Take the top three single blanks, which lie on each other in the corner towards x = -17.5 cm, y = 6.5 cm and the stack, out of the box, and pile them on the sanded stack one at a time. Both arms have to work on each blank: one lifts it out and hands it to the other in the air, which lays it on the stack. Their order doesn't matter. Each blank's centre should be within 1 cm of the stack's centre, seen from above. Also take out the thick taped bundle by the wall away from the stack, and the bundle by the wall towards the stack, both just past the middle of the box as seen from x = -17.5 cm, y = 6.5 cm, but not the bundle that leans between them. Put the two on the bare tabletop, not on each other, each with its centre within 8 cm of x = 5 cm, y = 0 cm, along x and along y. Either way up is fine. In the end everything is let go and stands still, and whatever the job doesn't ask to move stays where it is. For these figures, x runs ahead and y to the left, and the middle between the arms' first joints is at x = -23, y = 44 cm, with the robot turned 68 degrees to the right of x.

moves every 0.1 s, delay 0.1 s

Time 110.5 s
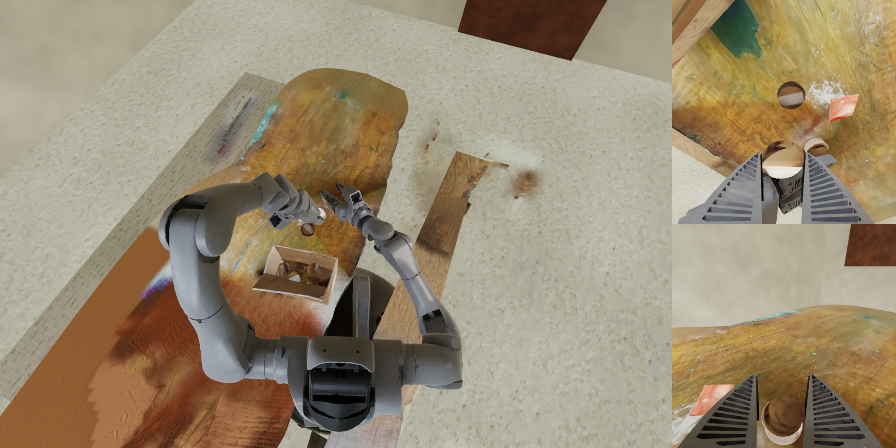C559 R492799464451536579585499553057e565798327 L485788425527589536446483582047e448652334

L509540477491521508500e527519524
L504530481493516506500e520515518
L501519488495509503500e512510511
L498509496498503501500e505505505
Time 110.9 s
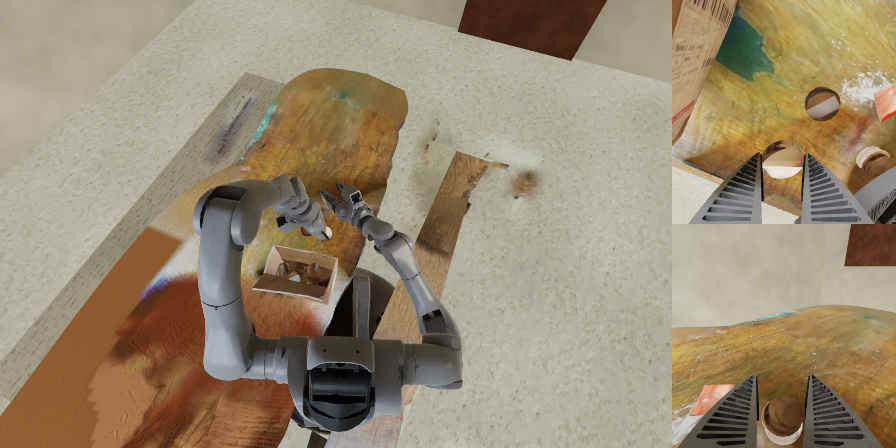C559 R492799464451536579585499553057e565798327 L489800417526594520471488595047e458658342

L497503500
L497501501
L496501501
L496501500
L496501500
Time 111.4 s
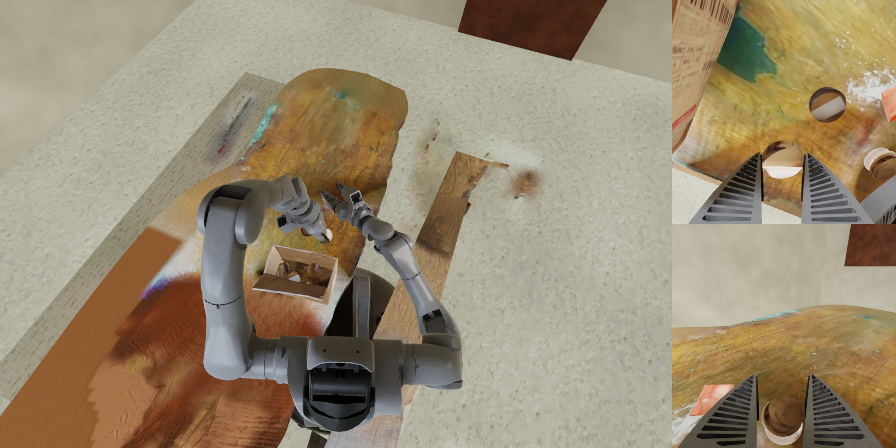C559 R492799464451536579585499553057e565798327 L489802416526595518474489596047e459660343

hold
hold
hold
L500506500
L500512500499500501500
